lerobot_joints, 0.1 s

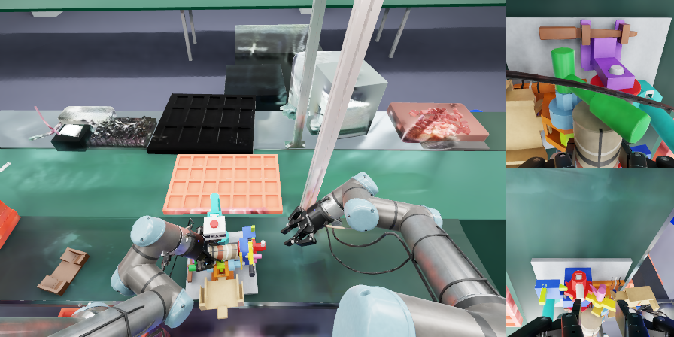R joints 79 -91 120 -94 -51 239, 388 -78 163, -20 68 -70, -97 -22 6, 41. L joints 56 -107 151 -162 -105 -313, 343 154 114, 24 -46 -85, 97 15 19, 48. Camera -59 10 974, 68 4 -73, 5 -100 0
{"right_j1.pos": 78.6, "right_j2.pos": -91.4, "right_j3.pos": 120.5, "right_j4.pos": -94.0, "right_j5.pos": -51.1, "right_j6.pos": 238.6, "right_grip.pos": 46, "left_j1.pos": 56.4, "left_j2.pos": -106.6, "left_j3.pos": 150.6, "left_j4.pos": -161.9, "left_j5.pos": -104.7, "left_j6.pos": -313.4, "left_grip.pos": 55}

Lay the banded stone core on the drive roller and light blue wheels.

{"right_j1.pos": 78.6, "right_j2.pos": -91.4, "right_j3.pos": 120.5, "right_j4.pos": -94.0, "right_j5.pos": -51.1, "right_j6.pos": 238.6, "right_grip.pos": 46, "left_j1.pos": 56.2, "left_j2.pos": -106.8, "left_j3.pos": 150.2, "left_j4.pos": -160.9, "left_j5.pos": -104.3, "left_j6.pos": -313.5, "left_grip.pos": 72}
